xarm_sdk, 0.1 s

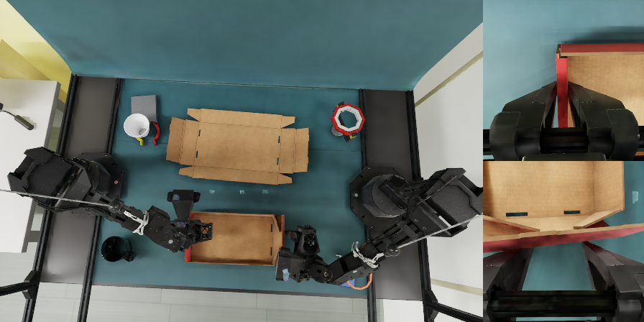R -154 -165 51, 35 44 -83, 93 -5 36, 51. L -121 136 30, 21 1 -98, 2 -100 0, 8. Camera -151 -23 1026, 24 1 -97, 5 -100 0
right.set_servo_cartesian([-154.0, -165.1, 51.2, 156.5, -25.2, 97.2])
right.set_gripper_position(673)
left.set_servo_cartesian([-120.6, 135.7, 29.9, -179.8, -12.0, 0.9])
left.set_gripper_position(106)

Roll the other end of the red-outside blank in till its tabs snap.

right.set_servo_cartesian([-154.0, -156.5, 48.3, 146.2, -23.6, 97.0])
right.set_gripper_position(785)
left.set_servo_cartesian([-120.6, 135.7, 29.9, -179.9, -12.0, 0.9])
left.set_gripper_position(4)
